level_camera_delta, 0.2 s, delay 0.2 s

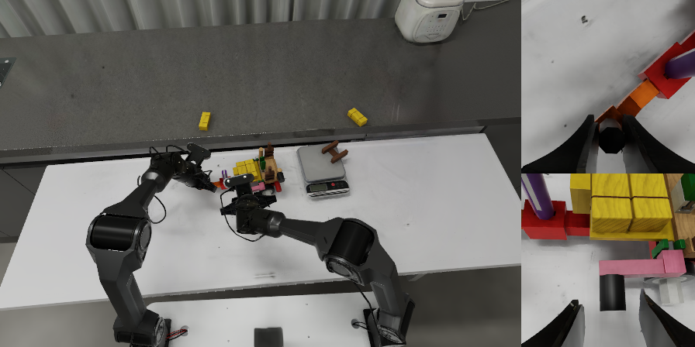R -51 864 449, -5 79 61, 97 -12 22, 39. L -198 866 514, 21 92 32, 85 -1 -53, 16. Camera 933, -1 85 53, 100 2 0

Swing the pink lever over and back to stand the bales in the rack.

R500508509500501501501 L500500500500500500484
